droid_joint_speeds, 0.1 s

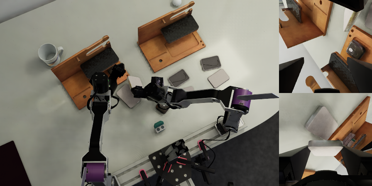R joints 48 100 43 12 11 74, 302 -7 68, 59 39 -70, 28 72 63, 66. L joints -26 98 55 5 17 -62, 392 44 150, 57 -59 -58, -19 58 -79, 82. Camera -22 148 1407, 23 -11 -97, -44 -90 0

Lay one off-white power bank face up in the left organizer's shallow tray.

[-0.34, -0.20, -0.19, 0.86, -1.18, 0.51, 0.72, 0.45, -0.58, -0.48, 0.40, 1.34, -0.59, 0.06]
